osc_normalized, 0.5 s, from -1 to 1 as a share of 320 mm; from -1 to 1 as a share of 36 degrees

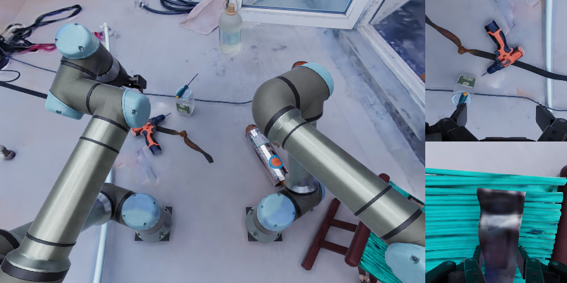R -129 -515 335, 17 -8 -98, 60 80 5, 46. L 373 287 408, 45 1 -89, 1 100 1, 87. Camera -186 2 964, 53 -2 -85, 0 -100 2

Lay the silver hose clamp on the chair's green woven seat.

[0.000, -0.002, -0.001, -0.002, 0.010, 0.000, -0.32, 0.000, 0.000, 0.000, 0.000, 0.000, 0.000, -1.00]
